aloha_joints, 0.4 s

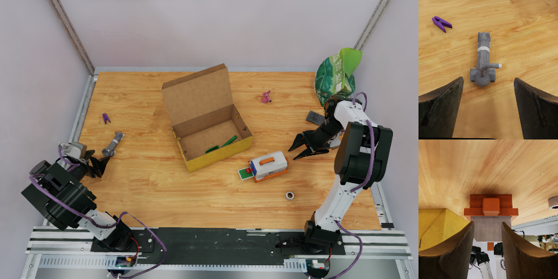R joints -13 111 78 -71 -21 56, 296 -280 65, -14 39 -91, -95 -32 1, 37. L joints 53 88 22 29 72 36, 284 425 67, 91 -37 -19, -38 -93 0, 63. Camera -162 10 956, 50 2 -87, 1 -100 -1
[0.928, 1.543, 0.385, 0.508, 1.258, 0.632, 0.72, -0.222, 1.933, 1.367, -1.231, -0.370, 0.984, 0.41]

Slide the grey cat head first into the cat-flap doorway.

[0.957, 1.670, 0.392, 0.621, 1.306, 0.642, 0.73, -0.222, 1.933, 1.367, -1.231, -0.370, 0.984, 0.42]
